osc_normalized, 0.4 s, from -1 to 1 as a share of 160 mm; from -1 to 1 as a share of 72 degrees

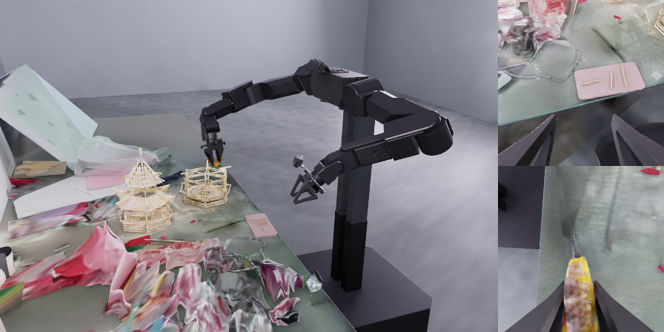R 422 -308 51, -3 38 -92, 100 5 -1, 28. L 339 348 140, 71 -21 -67, -28 -96 0, 58. Camera 997 1682 791, -33 -88 -34, -94 35 0

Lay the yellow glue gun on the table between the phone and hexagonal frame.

[-0.001, -0.001, 0.000, 0.000, 0.000, 0.000, 0.82, 0.000, 0.000, 0.000, 0.000, 0.000, 0.000, -0.19]
